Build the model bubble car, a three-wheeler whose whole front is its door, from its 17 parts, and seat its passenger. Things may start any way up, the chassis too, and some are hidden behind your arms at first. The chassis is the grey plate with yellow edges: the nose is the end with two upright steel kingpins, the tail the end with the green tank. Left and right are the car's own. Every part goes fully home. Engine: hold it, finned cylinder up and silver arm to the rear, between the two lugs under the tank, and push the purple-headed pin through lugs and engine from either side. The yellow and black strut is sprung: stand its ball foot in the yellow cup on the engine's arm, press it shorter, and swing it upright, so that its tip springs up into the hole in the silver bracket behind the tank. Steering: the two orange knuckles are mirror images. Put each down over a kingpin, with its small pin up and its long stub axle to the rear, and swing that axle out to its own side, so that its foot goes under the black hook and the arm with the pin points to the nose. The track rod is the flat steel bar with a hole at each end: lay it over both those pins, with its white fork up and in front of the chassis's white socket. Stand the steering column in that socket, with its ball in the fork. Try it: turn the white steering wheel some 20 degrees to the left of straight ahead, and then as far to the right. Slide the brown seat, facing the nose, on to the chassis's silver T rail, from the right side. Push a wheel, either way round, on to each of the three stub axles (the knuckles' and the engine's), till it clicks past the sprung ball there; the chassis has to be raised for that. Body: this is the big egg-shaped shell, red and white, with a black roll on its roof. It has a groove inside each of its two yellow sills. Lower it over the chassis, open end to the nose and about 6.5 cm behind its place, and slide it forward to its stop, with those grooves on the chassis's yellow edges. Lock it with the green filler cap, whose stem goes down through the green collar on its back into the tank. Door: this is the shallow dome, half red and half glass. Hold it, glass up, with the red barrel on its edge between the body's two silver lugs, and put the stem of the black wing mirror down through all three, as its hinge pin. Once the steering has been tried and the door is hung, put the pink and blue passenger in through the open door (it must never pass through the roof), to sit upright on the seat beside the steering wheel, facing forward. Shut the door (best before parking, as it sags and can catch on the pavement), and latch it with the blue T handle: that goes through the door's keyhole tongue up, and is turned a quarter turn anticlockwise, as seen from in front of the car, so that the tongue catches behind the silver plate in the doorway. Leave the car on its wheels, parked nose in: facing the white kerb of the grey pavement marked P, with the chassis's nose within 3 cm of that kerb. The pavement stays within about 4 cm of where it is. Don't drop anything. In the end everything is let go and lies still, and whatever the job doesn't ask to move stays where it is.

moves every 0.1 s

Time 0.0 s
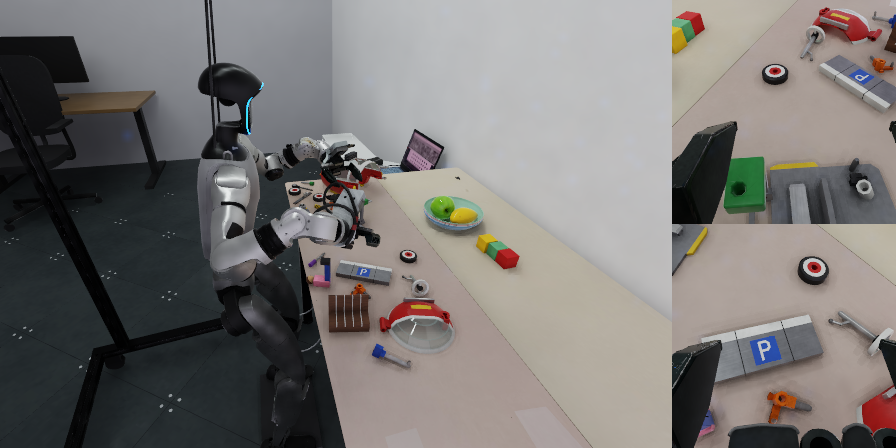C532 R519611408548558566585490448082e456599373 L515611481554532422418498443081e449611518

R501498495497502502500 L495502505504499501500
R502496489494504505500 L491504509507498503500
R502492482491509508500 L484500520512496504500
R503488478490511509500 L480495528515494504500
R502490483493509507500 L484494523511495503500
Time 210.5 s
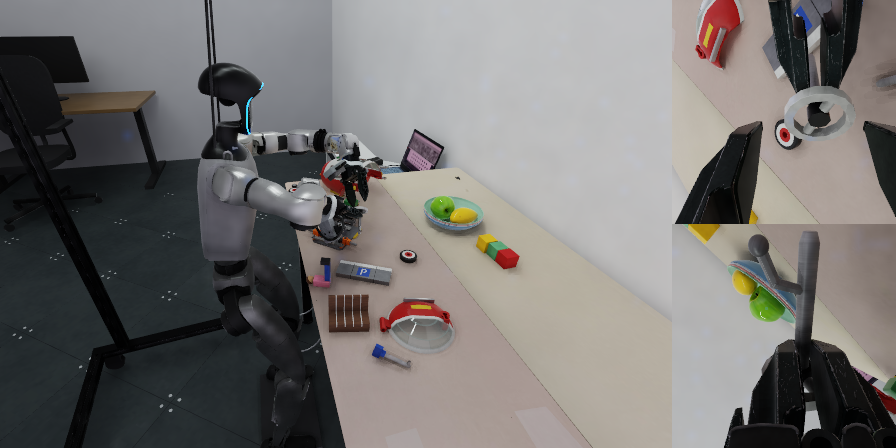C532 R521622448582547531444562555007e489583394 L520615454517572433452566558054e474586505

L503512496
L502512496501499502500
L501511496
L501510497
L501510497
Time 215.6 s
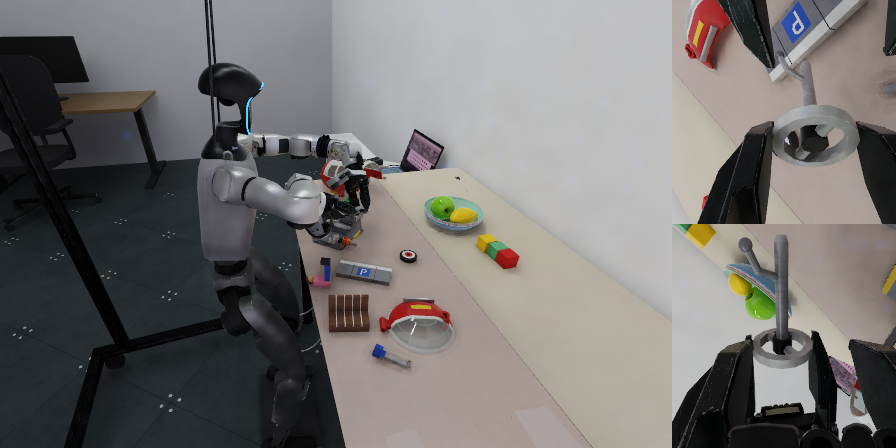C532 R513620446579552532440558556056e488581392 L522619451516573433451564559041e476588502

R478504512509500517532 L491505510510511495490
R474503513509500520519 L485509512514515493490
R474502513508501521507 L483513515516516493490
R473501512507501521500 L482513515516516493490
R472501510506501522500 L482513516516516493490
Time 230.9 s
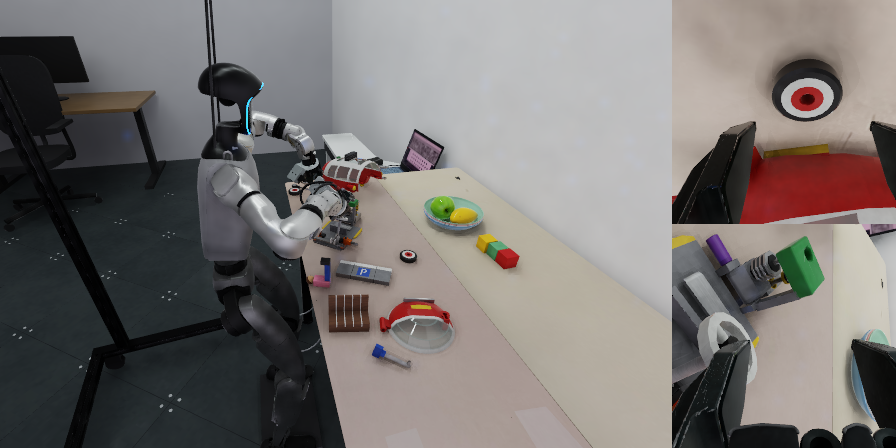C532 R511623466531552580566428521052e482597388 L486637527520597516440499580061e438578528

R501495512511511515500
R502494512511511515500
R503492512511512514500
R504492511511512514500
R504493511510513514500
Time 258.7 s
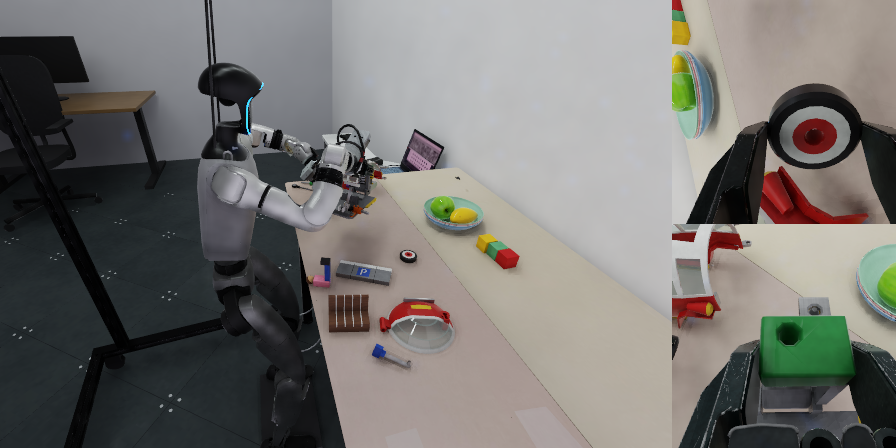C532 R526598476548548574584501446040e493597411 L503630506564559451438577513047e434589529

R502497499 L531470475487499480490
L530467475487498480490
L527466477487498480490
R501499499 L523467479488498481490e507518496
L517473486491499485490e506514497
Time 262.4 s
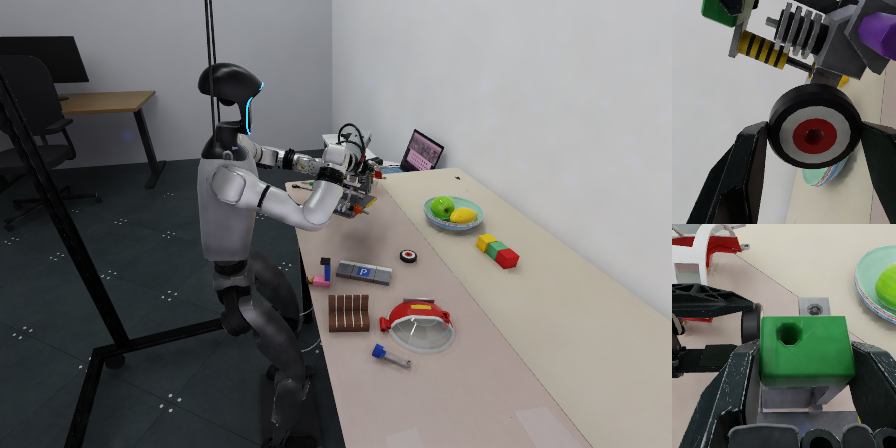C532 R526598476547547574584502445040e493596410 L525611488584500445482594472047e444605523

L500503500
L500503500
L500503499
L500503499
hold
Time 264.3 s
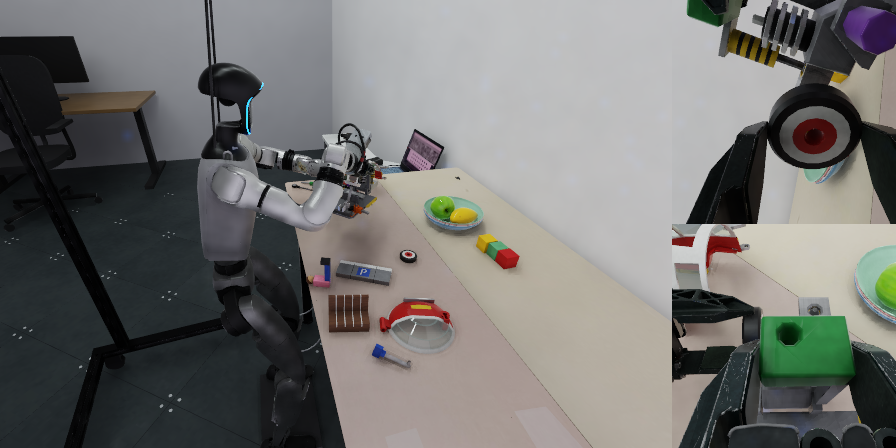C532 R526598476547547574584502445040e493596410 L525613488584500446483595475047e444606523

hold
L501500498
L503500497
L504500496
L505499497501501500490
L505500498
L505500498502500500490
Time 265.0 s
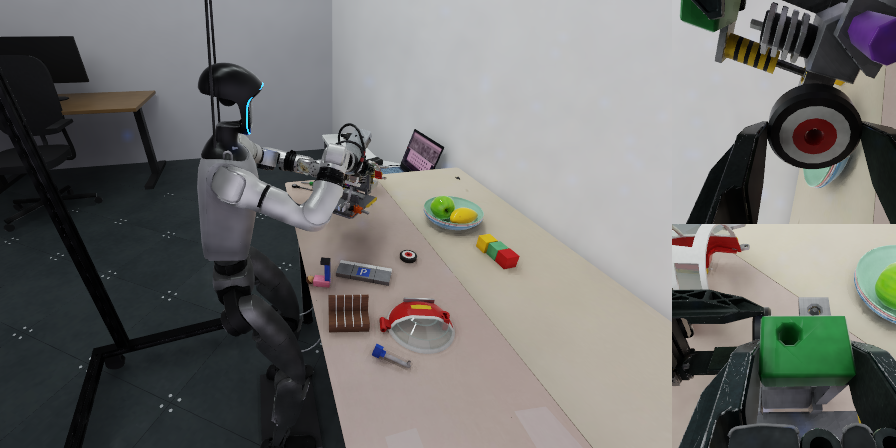C532 R526598476547547574584502445040e493596410 L526612487584500446483595475047e446606522

L505500496
L507500496
L507500496
R499500501 L508500496
R498500502 L508500496
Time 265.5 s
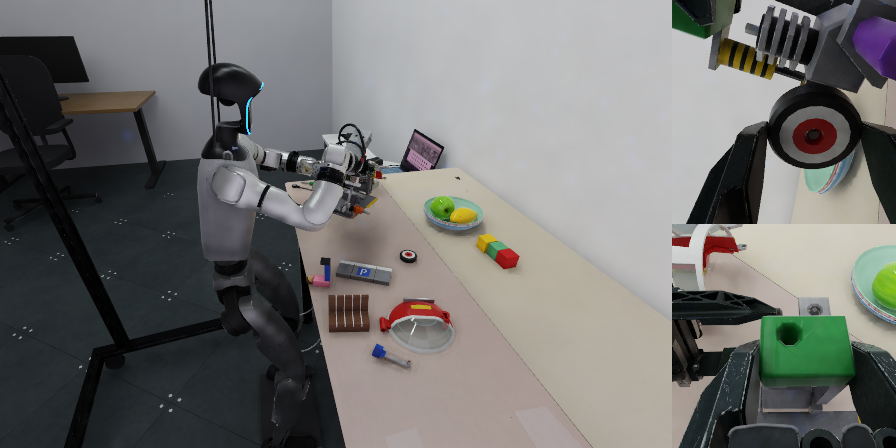C532 R527598476548547574583502445040e493596410 L529612485584501446484596476047e448607521

L507500496
L505500498
L503501499
R498500501
R498500502
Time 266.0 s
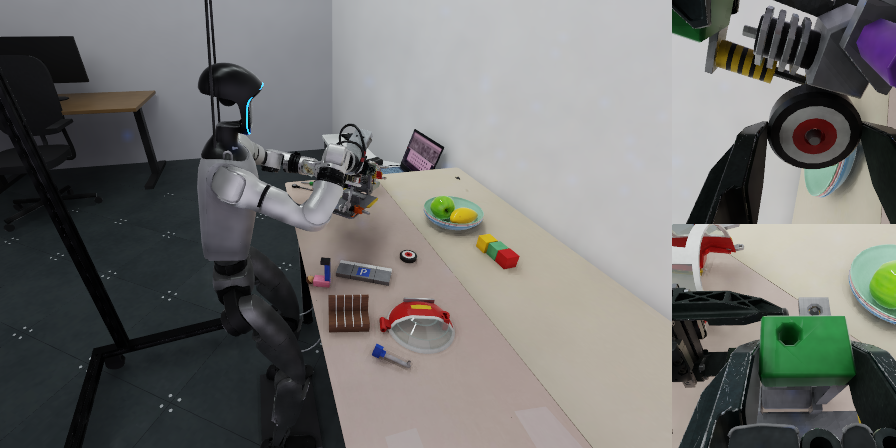C532 R527598476549547573583501444040e493596410 L530612484584501446484596476047e449607520

R498500501
R498499501
R498500501
R498500501
R498500501
R498500502
R498500501
R498500501
hold
R498500501 L496500502
L493500505
L493500504
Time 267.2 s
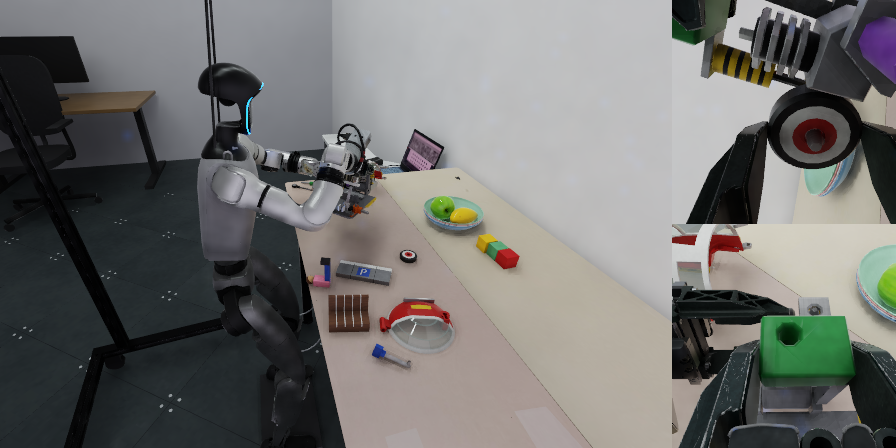C532 R526598477546548575584502446040e493596410 L529613485584501445483596477047e449607521

R504499498 L494499505
R505499497 L493500506500499500490
R506499497 L493500506
R506499496500503499490 L493500506
R507499496500503499490 L493500507
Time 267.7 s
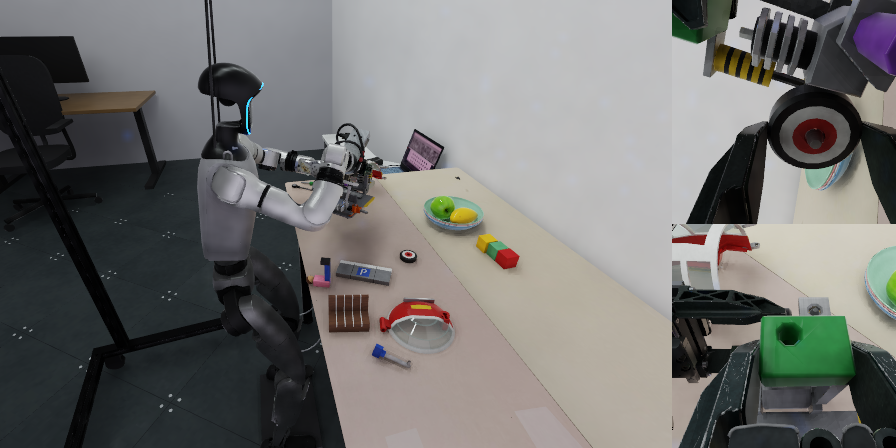C532 R525598477544548576586504448040e493596411 L527613486584502446484596478047e447606522

R506499496500503499490 L492500507500499500490
R507499496499504499490 L494500506
R507500495499504499490 L496500504
R508500494499504499490 L497501503
R507500495499503499490 L497501503
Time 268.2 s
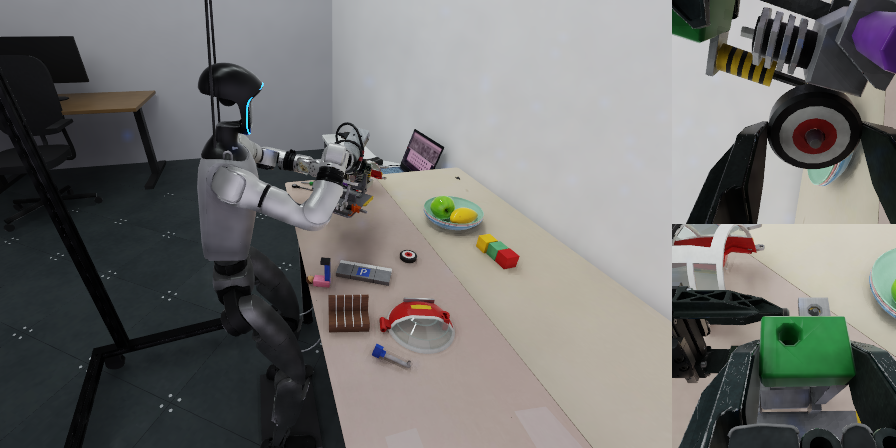C532 R524597478543547577586504449040e493596411 L526612487584501446485596478047e445606523

R506501495499503499490 L497502503
R506501495499503498490 L497501503
R506500495499503498490 L497501503
R506500495499503498490 L497501503
R507501495499503499490 L497502503
R507501495499503499490 L497501503
R506501495499504499490 L497502503
R506500495499504498490 L497502503
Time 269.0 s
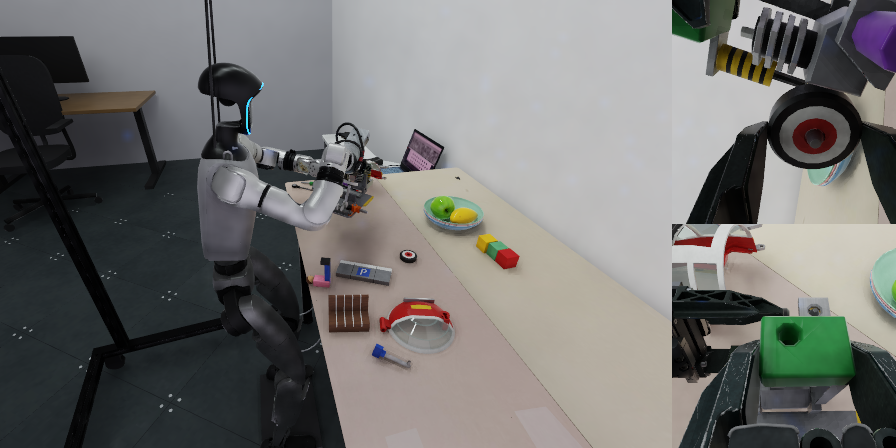C532 R524597478543547577586504449040e493596411 L526612487584501446485596478047e445606523

R506501495499503499490 L497502503
R506501495499503499490 L497502503
R506501495499503499490 L497502503
R506501495499503499490 L493501505500499501490
R506501495499503499490 L490501507501498501490
R507501495499504498490 L489501507
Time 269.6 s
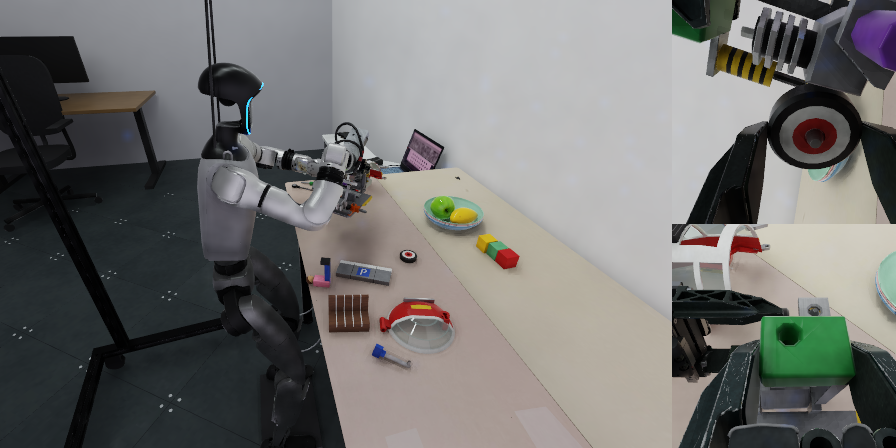C532 R523597479541547578587505451040e493596411 L525612488585502448485596478047e444605523

R509500493499505498490 L489501507501498501490
R511500492498506498490 L489501506501498502490
R512501491498507498490 L489501507502498502490
R514501490498508497490 L491501506
R503501496 L494501503
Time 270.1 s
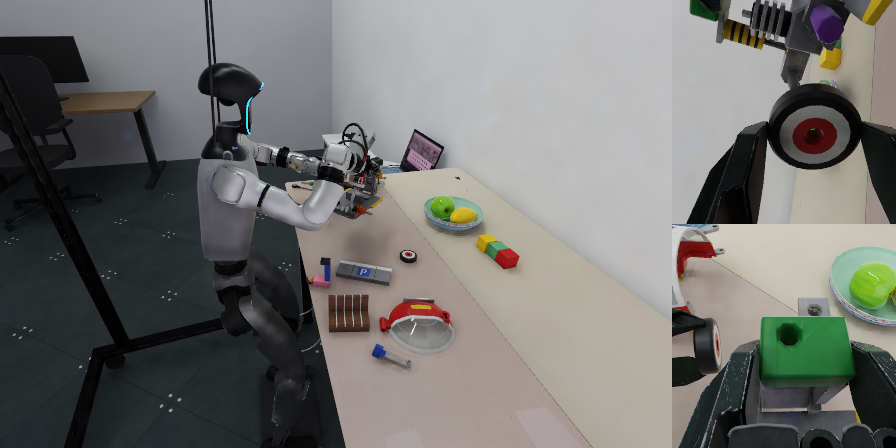C532 R530597474553547571580499440040e493595410 L521613490586506450482597481047e440603525

R486504511501492504490 L498496502
R490503506500495502490 L499497502
R495503503500497501490 L499498502
R497502501 L499498502
R499502501 L499498502
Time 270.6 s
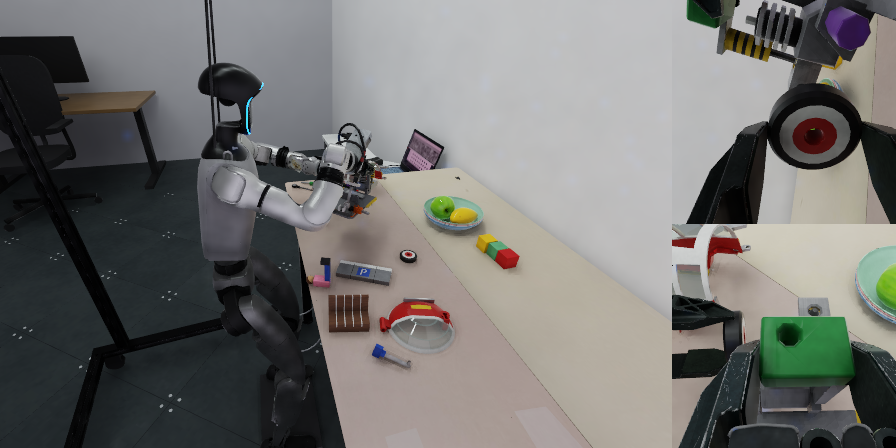C532 R526597476547547575584502446040e493596410 L521613490586505450483597481047e439603525

L499498500
hold
hold
hold
hold
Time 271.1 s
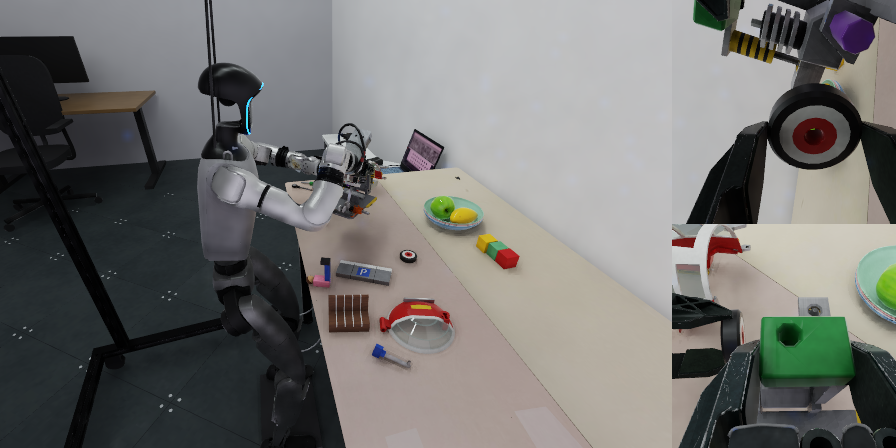C532 R526597476547547575584502446040e493596410 L521612490586505450483597480047e439603525

hold
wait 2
L503500499500501500490
L506500498500502499490
L506501498
L506504496500503499490
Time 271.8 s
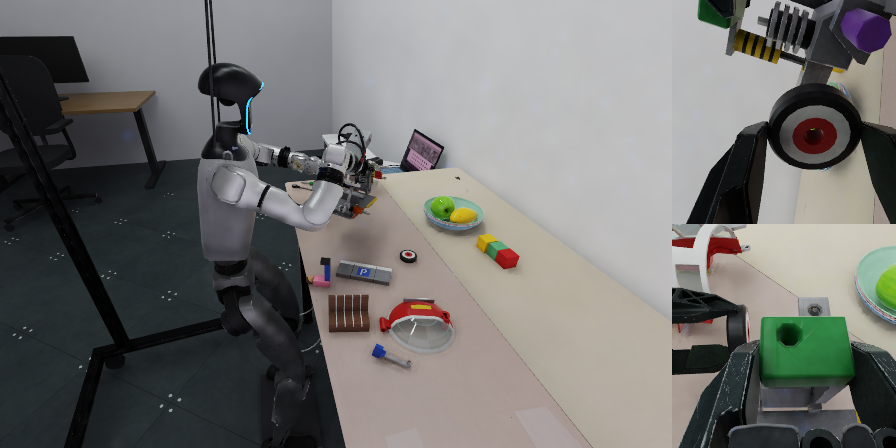C532 R526597476547547575584502446040e493596410 L522612490586503449484597479047e441604525

L506503496501504499490
L506502495501504499490
L503503497
L501503497
L500502498
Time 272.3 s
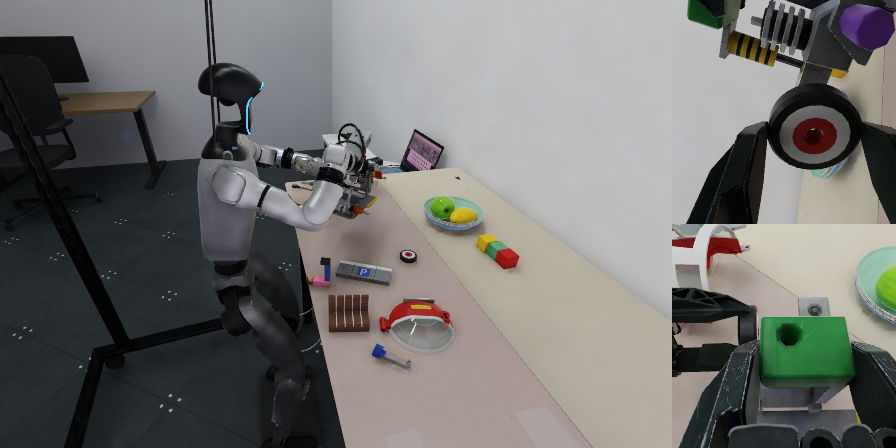C532 R526597476547547575584502446040e493596410 L524612489584502446485597480047e443604524

L500501498
L500501498
L501501498
L500501498
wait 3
L501500499
L503500498
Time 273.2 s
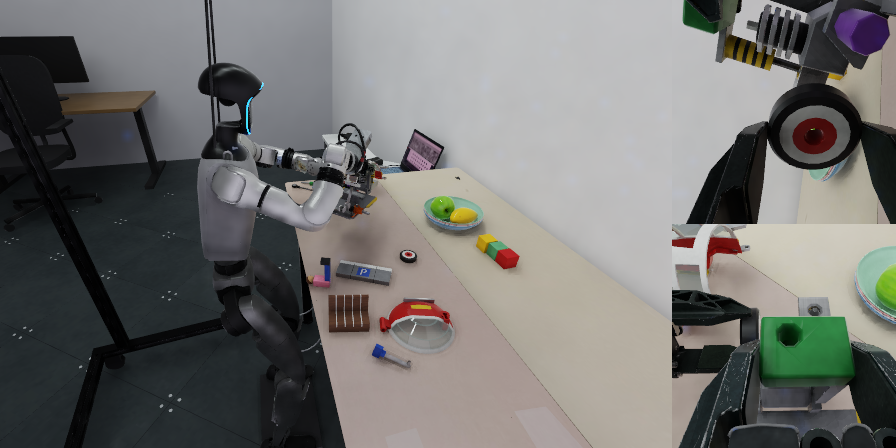C532 R526597476547547575584502446040e493596410 L524612489584503445484597481047e444605524

L504500498
L505500499500500499490
L505501499
L504500499
L504500498
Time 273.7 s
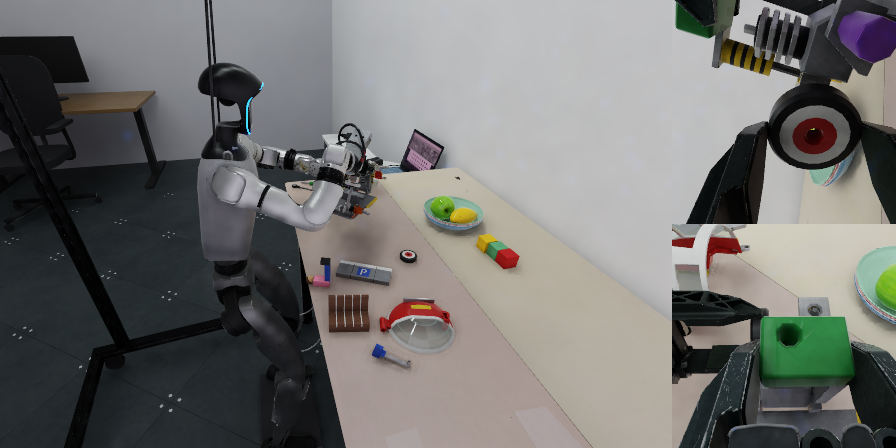C532 R527597476547547574584502445040e493596410 L526612488584502445485597481047e446605523

L504500498
L505500497
L506500497
L507500497
R498500501 L508501496
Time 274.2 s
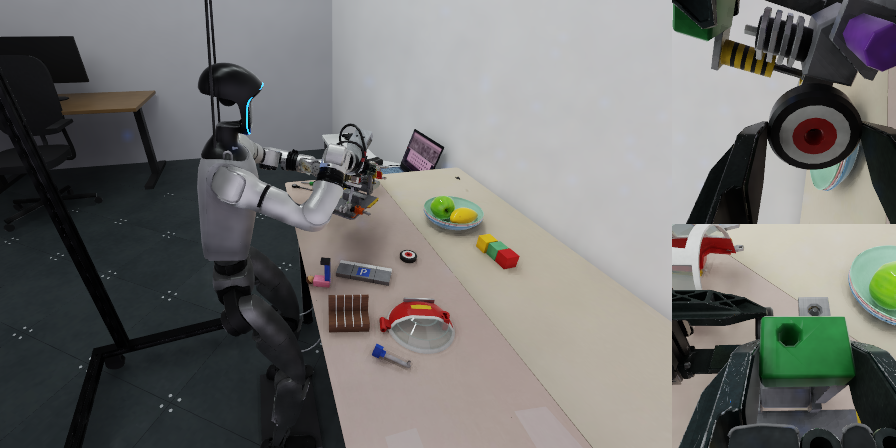C532 R527597476549547574583501444040e493596410 L528612486583502445485597481047e448606522

R497499502 L508501496
R498500502 L507501496
R498500501 L505501498
R497499502 L503501499
R497499502
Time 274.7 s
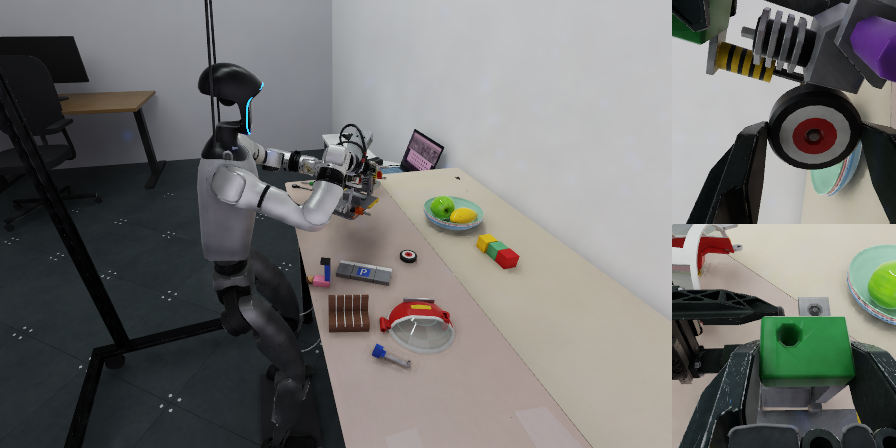C532 R528598475549547573583501444040e493596410 L530612485583502445485597481047e450606521

R497499502
R497499502
R497499502
R497499502
R497499502
R498499501
R498499501
R498499502
R498500502
R498500502
R498500502
R499500501
hold
R498500501
R499500501
R499500501 L502500499
R499500501 L504500498
R498500502 L505500498
R498500503 L505500498
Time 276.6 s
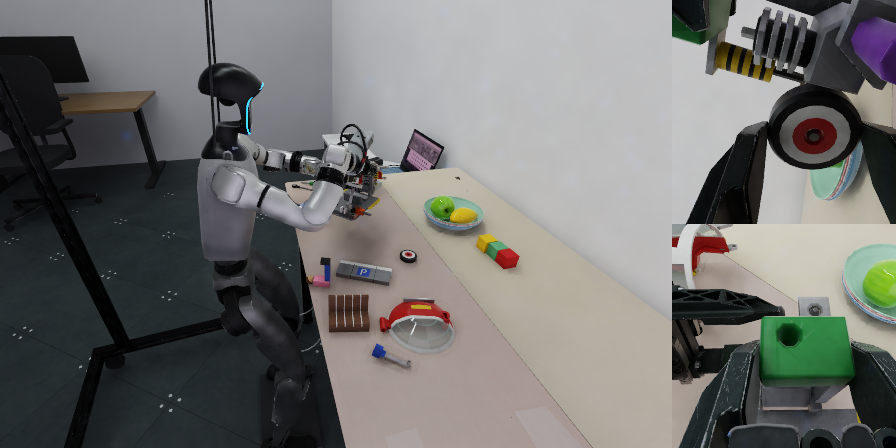C532 R528597474551547572582500442040e493596410 L531612484583502444485597481047e451607520

R497500503 L504500499
R496500504 L502500499
R495500505 L501500500
R495500505
R495500505
R495500505
R495500505501497501490
R495500505
R495500505
R495500505
R495500505
R495500505
R495500505
R495500505 L501500500493501503490
R495500505 L501500500486503507490
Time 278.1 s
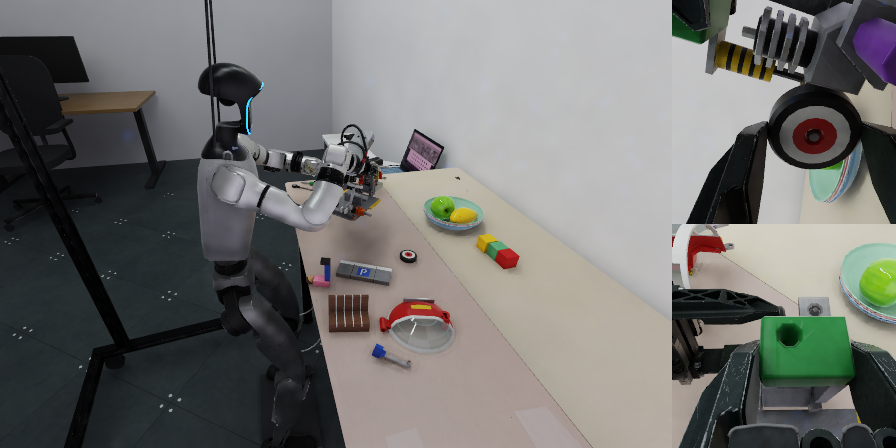C532 R529598474551548571581500442040e493596410 L532612483582501443483596478047e451607519

R495500505501497501490 L501499501482503510490
R495499505 L501498502483501510490
R499499502 L501498501496500502490
R499499502 L502498501507499494490
R499499502 L502499500516499488490
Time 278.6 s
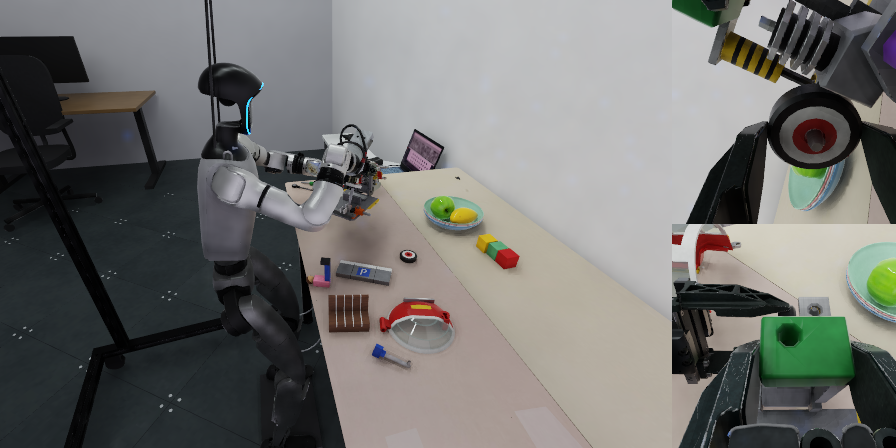C532 R528598475549548573582501443040e493596410 L532613483581500442478593471047e452607519

R498499502 L501499500518499487490
R498499502 L501499501518499487490
R498498503 L501499501518499488490
R498499503 L501499501505500496490
R498499503 L501499501492500505490
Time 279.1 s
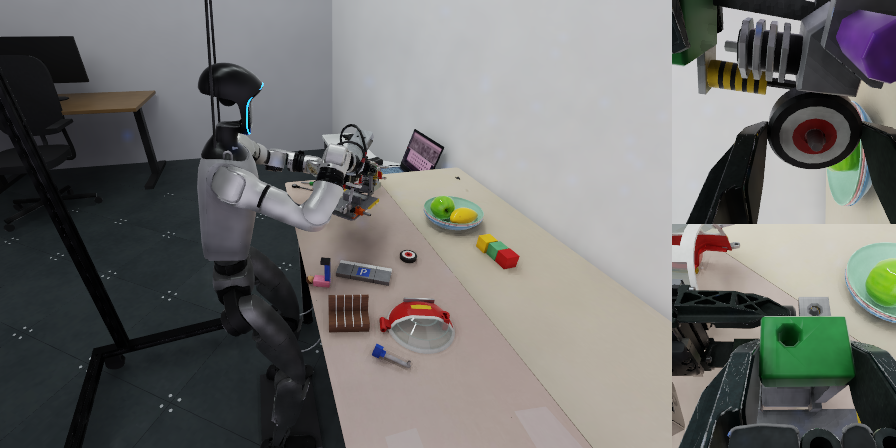C532 R528598475550548572582501443040e493596410 L532613483581501442492599490047e453606519

R498499502 L501499501490500507490
R498499503 L501499501494499504490
R497499503 L501499501497499501490
R498499503
R497499503
R497499503
R497499503
R497499503
R497499503
R497499503
R497499503
R497499503
R497499503
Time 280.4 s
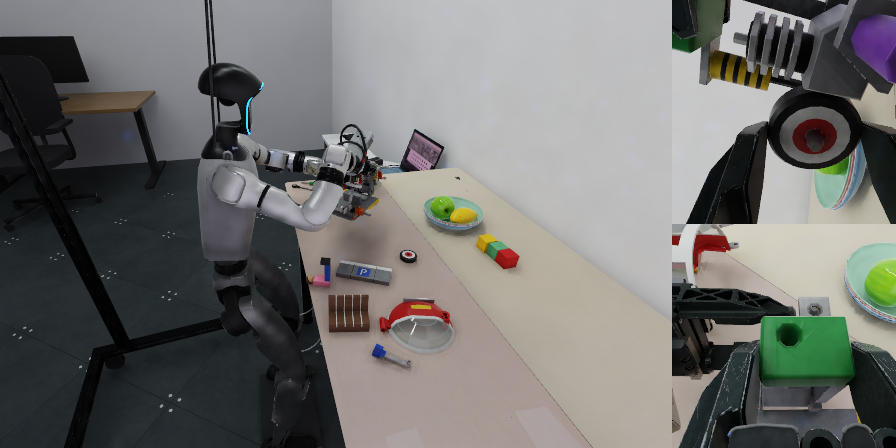C532 R528598475550548572582501443040e493596410 L532613483581501441487598484047e453606519

R497499503 L500499501499499500514
R497499503 L500499501499499500514
R499499502 L500499501499499500512
R514500491498508497490 L499497500
R513500492498507498490 L499498500
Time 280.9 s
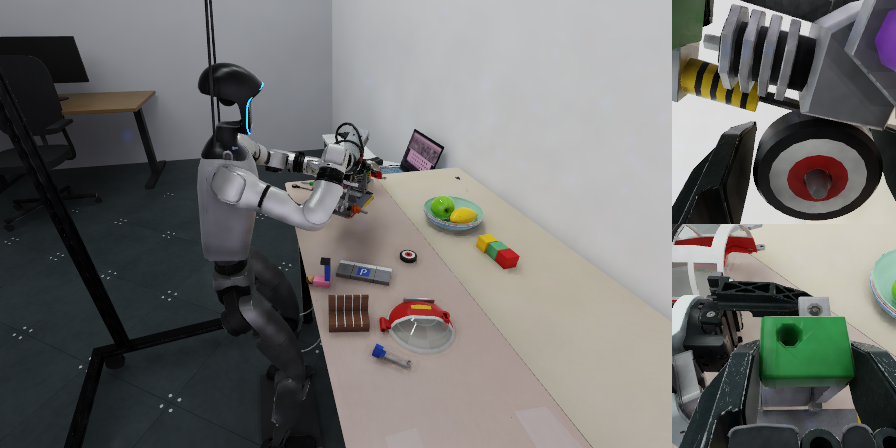C532 R525597478544547576586504448040e493596411 L533613483582501443487598483060e453607519

R509501494499505499490 L499498500
R505501496
R503501498 L494499504
R501501499 L490500507
L488499507
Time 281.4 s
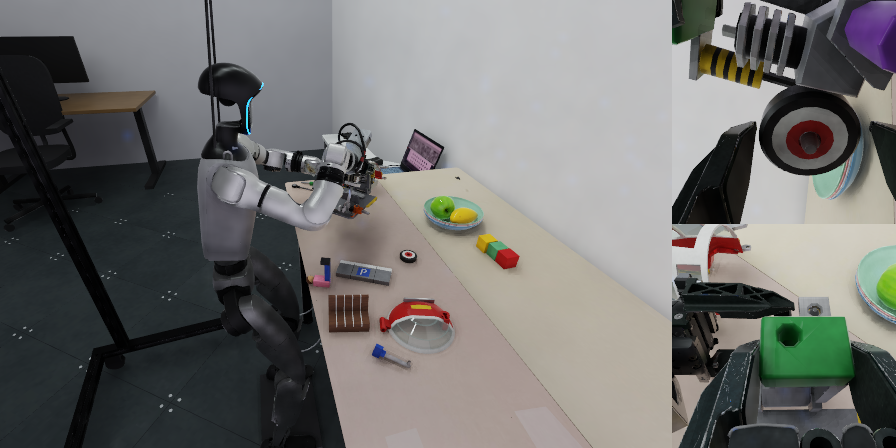C532 R526597476547547574584502446040e493596411 L531613485582502443486598483060e451606520

L493498503
L494498502
L494498503
L493499504
L493499504
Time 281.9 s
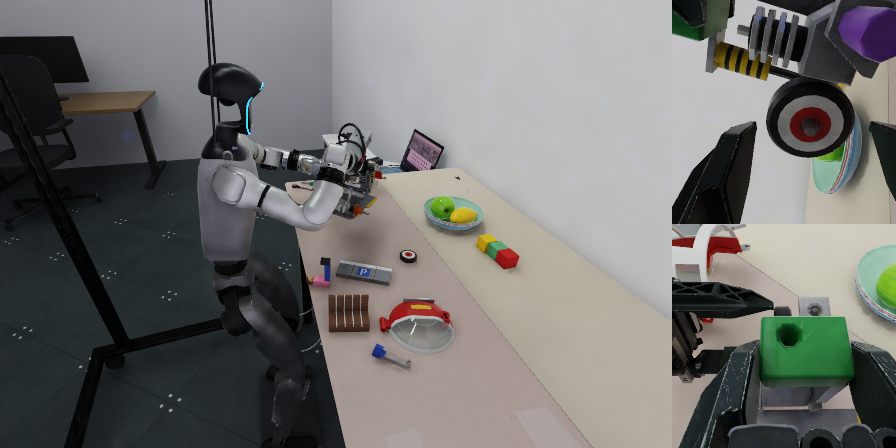C532 R526597476547547574584503445040e493596411 L528613487582501443487598483060e448606522

L493499505
L495499504
L497499502
hold
hold
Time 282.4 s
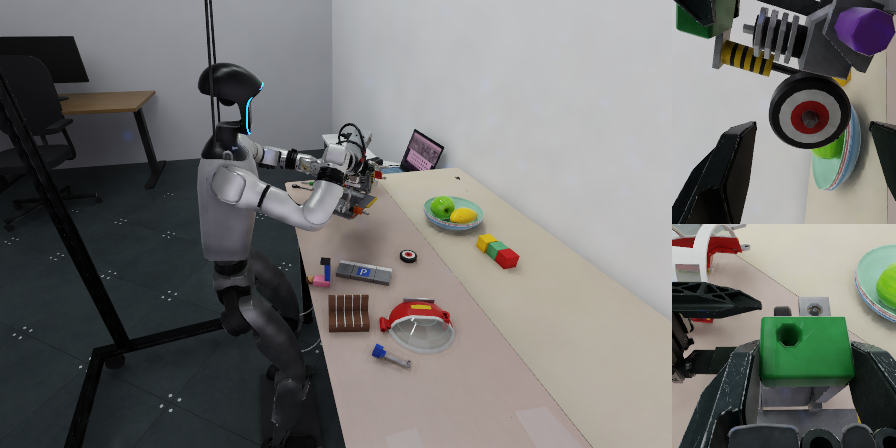C532 R526597476547547574584503445040e493596410 L526612488582501443487598483060e446605523

hold
hold
R505495496 L500497503501501503521
R511491493 L499494506503502506521
R513507496500504500490 L497492508505502510512
R513525500500508501490 L494493509505502511500
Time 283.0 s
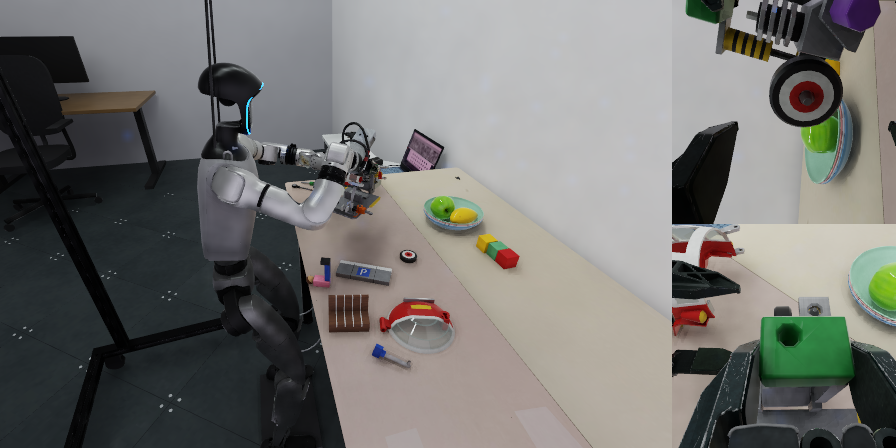C532 R529598475548547574583505444040e493596410 L525611490580510442479597487080e446601524

R508533504500508501490 L494494507504501510500
R506534505499508501490 L493493508504501511500
R506534505500510500490 L492493509504500512500
R504533505500509500490 L492492510504500511500
R505532504500508500490 L491494509503499511500
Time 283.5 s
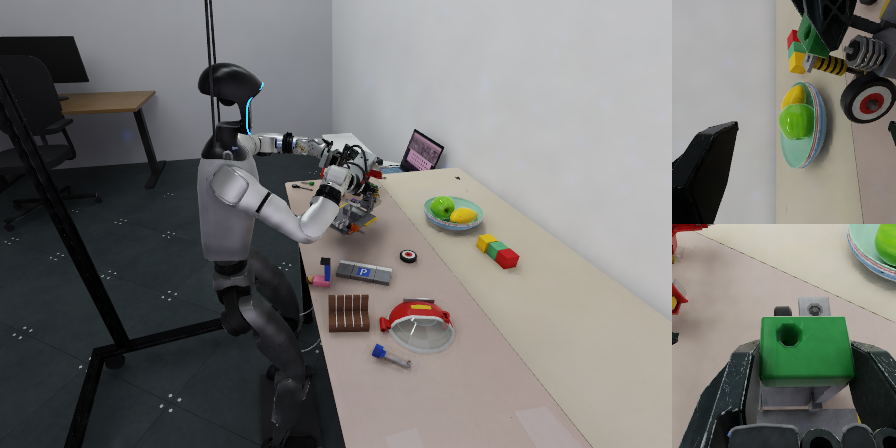C532 R531615477554550568574509434040e489606412 L521608494576528442462592494080e443594527

R505527504500507499490 L490493510502499510500
R504526504500507499490 L491493509501499509500
R502522504499505499490 L493493508501499507500
R502513502499503499490 L496495505501499505500
R501506501 L495496506501498505500
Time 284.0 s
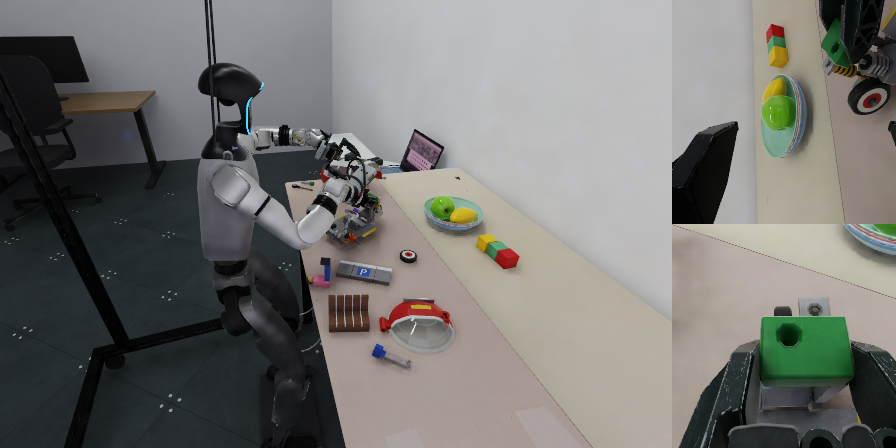C532 R532624478560550563568510428040e486611413 L517606497573538443452587496080e440589528

R500502501 L494495507500498505500
L493494508500498505500
L494496507500498505500
L494497507500498505500
L494497507500498505500
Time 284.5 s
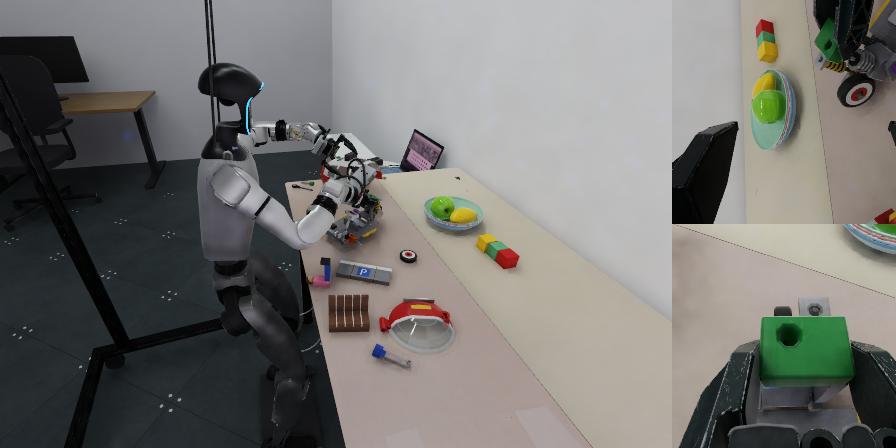C532 R532624478560550563568509428040e486612414 L514604499571543444446584496080e438586529

L494497506500498505500
L496498505500498504500
L499499504
L501500504
L501500504
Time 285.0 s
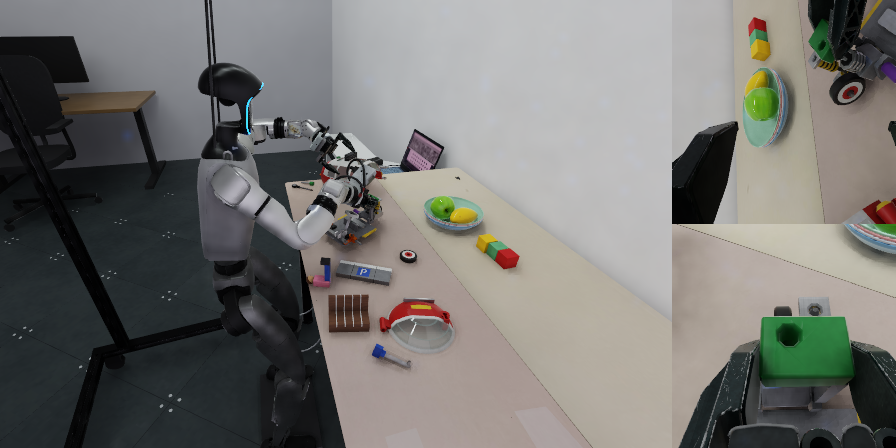C532 R532625478560550563568509428040e486612414 L512603500569546445442582496080e437584529

L501500504
L501499503
L501500503
L501500503
L501500502
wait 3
R499507500
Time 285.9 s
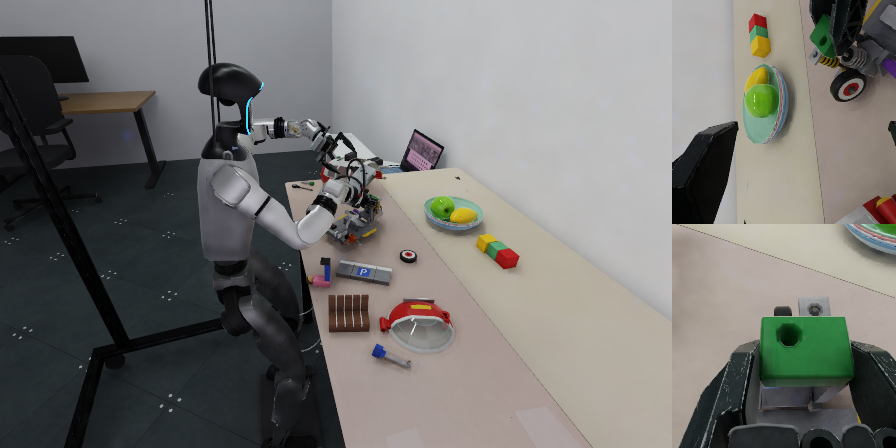C532 R532625479560550563569508428040e486612414 L513603501570546445442581495080e437584529

R498515501
R498516500
R500514499
R501508498500501500514
R501505499500501500513
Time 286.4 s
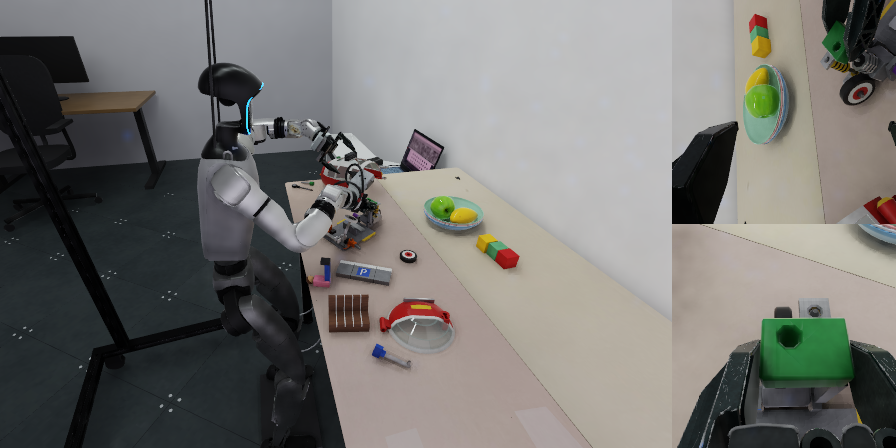C532 R531628479560548564569509428045e484613413 L513603501570546445442582495080e437584529

R500504499500501501511
R499508497
R499508496
R499508496498501502500
R499508496
R495503493
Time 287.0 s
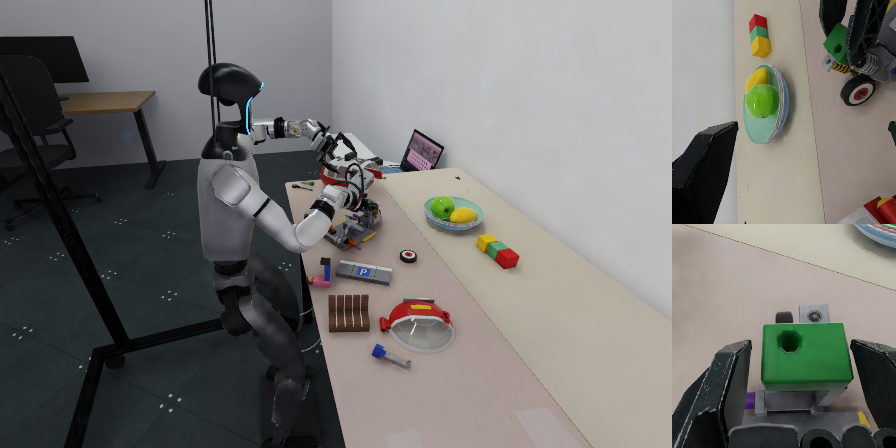C532 R531628479561548564569509428051e484614413 L513603501570546445442582495080e437584529

R492499491
R490495491
R492495495
R493496495
R494497495
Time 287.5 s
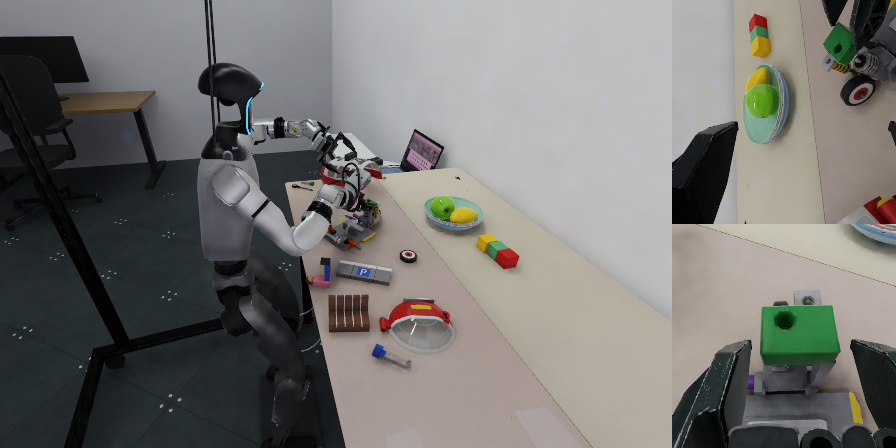C532 R529626476561548563568509427051e483614411 L513603501570546445442582495080e437584529

R493498494
R493497495
R493497495
R494498495
R496500497
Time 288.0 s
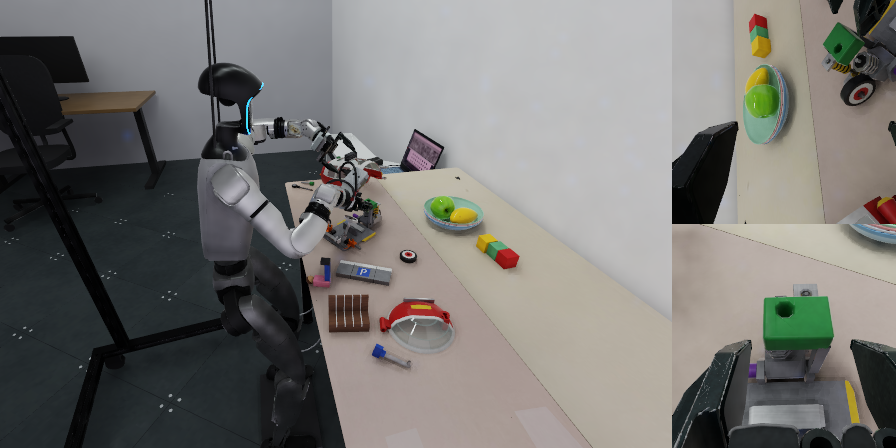C532 R526624474561548563568509428051e483615409 L513603501570546445442582495080e437584529

R498501498
R499501499
R498501499
R499501499
hold
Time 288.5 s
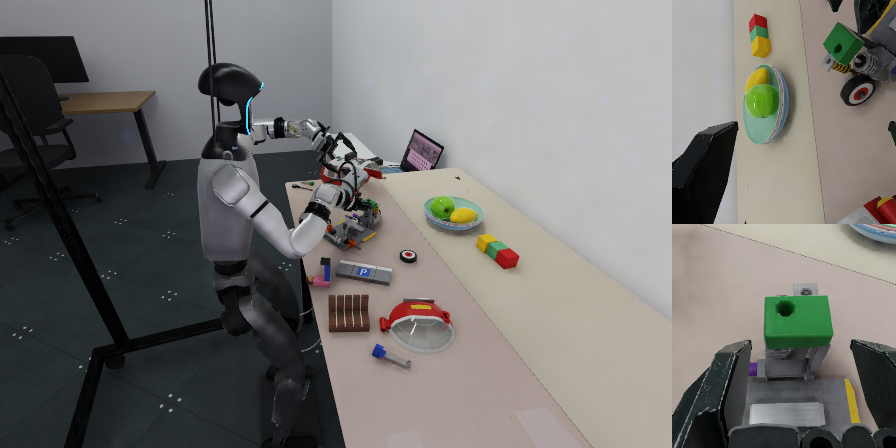C532 R526624474561548563568509428051e482615409 L513603501570546445442582495080e437584529

R499502499
hold
hold
hold
hold
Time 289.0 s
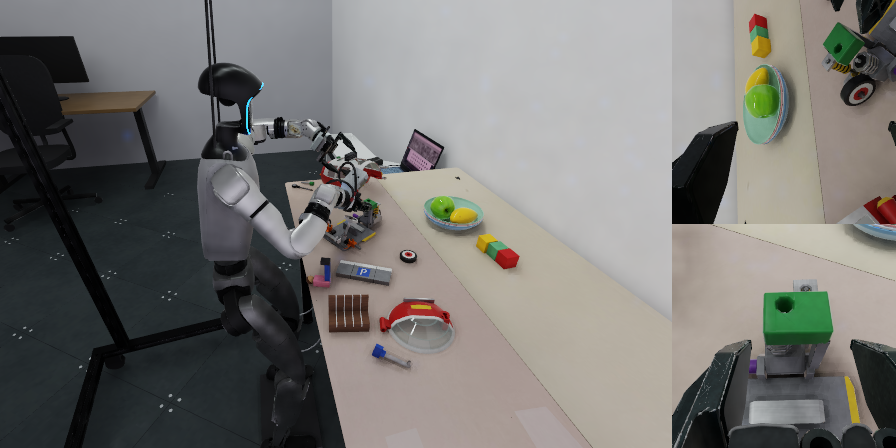C532 R526625474560549563568509428051e482615408 L513603501570546445442582495080e437585529

R498499499 L502510496500498503460
R497498497 L504521493499495506460
R506503486495502501510 L505529490498492510460
R516509476490504501510 L506532491498489512472
R518511475489505501506 L505528494499490511484
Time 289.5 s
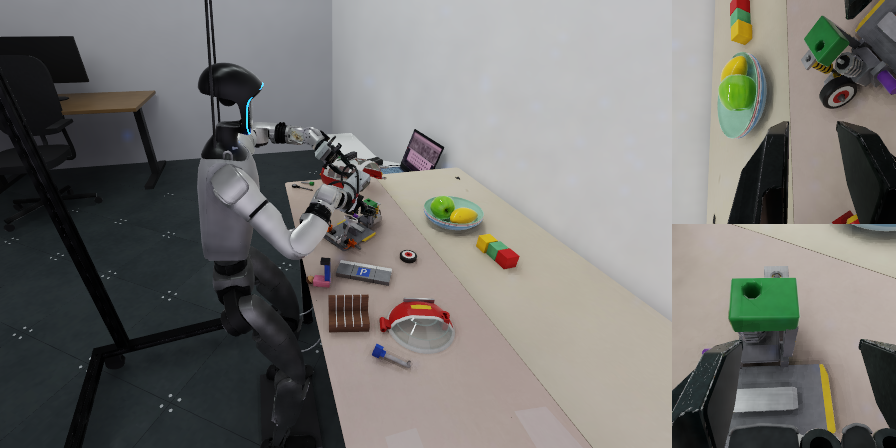C532 R529626468562553557566504425060e483613406 L515612497569552451435575487022e439587529

R520508474492507501500 L504522495498490510495
R523505472493509501500 L503520496497489511500
R524503472494509501500 L503517496496490510500
R526498472497510499500 L502515495495490510500
R528495471499512498500 L502513494494490511500
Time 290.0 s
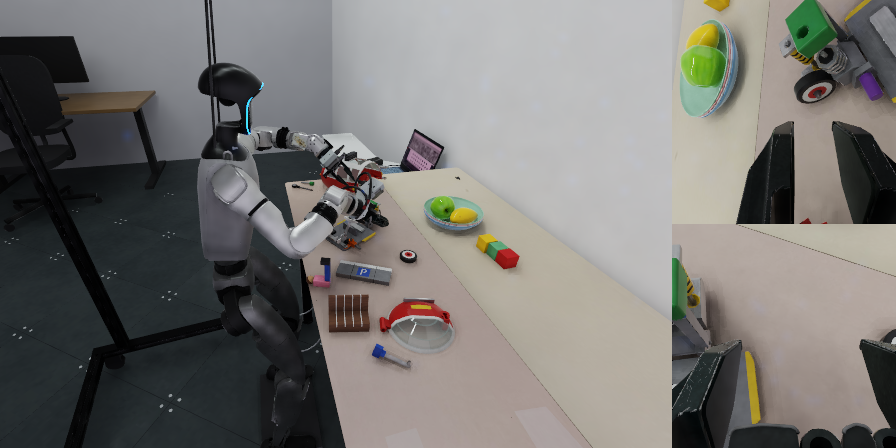C532 R537629456567560544556498417061e484610403 L516619495568560458428563473020e443590528

R528492474500512497500 L502511494495491510500
R531493474500513497500 L501511493494490510500
R534496472500514498500 L500511490492489511500
R528497477500512499500 L499509491493491509500
R520511479499511504500 L498509490493491510500
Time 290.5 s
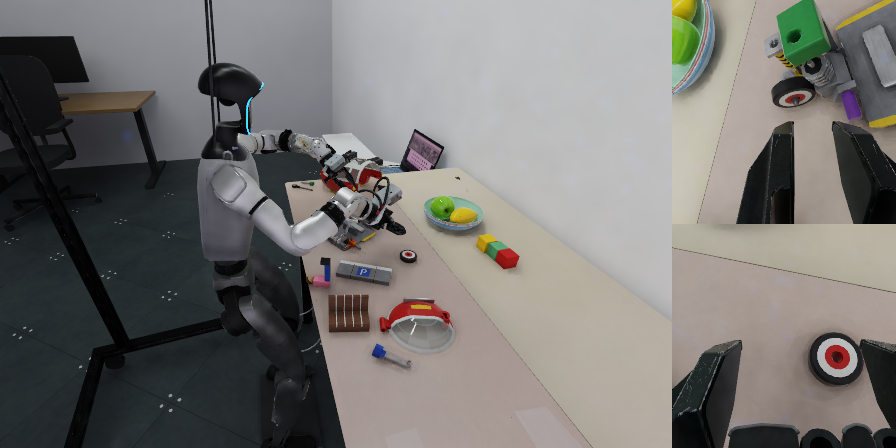C532 R548629446573560531541497409061e486608403 L517623491565566462425549456020e448593526

R513524480499511508500 L498509487491491510500
R509522485499509507500 L499506488493493508500
R507523485500510506500 L498507487493492509500
R506527482499512506500 L497509484492491510500
R505523484500510505500 L496509484492493508500
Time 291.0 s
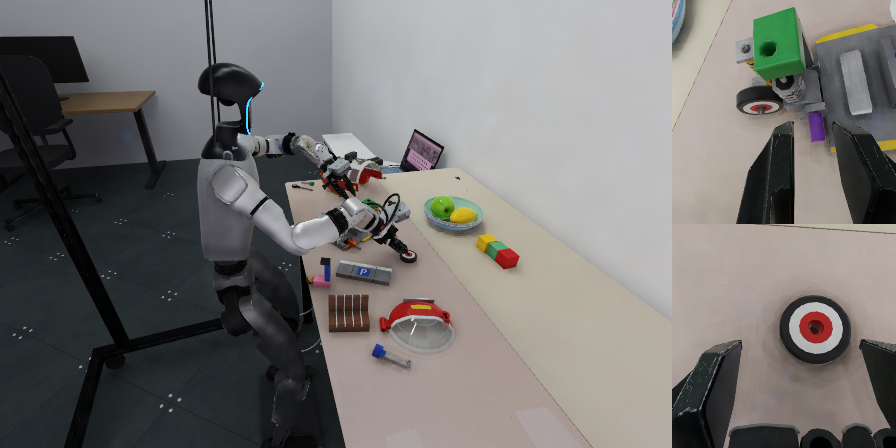C532 R550641439568570521528501404061e486609405 L516627485560570461425531441020e452596523

R504511488499506502500 L494512484492493509500
R504501495 L493515481492493509500
R503498498 L493515480492495509500
R503498498 L494513487495495508500
R503497499 L495511489496497506500
